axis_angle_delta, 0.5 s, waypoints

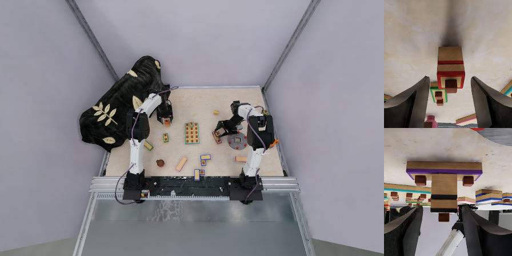R 311 -175 64, -16 44 -88, -93 -38 -2, 53. L 410 181 50, 2 -1 -100, 16 -99 1, 53. Camera -150 -21 979, 48 2 -88, 1 -100 -2

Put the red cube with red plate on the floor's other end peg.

right position: -0.4 0.1 -0.5; rotation: 0.33 0.93 -0.18 2.8; gripper: 5.4
left position: 0.1 0.1 -1.6; rotation: 0.52 0.85 -0.02 1.7; gripper: 5.3
